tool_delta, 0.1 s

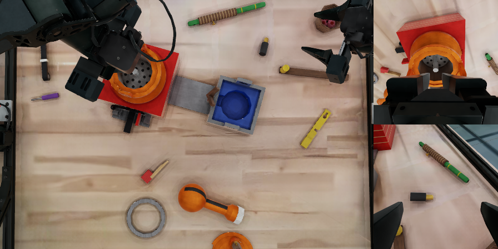R 267 763 227, -79 54 29, 37 5 93, 76. L -130 696 148, 30 94 -15, 44 0 90, 20. Camera 865, -1 100 4, 100 1 0

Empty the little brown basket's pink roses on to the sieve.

R460536469483503507501 L500500500500500500499
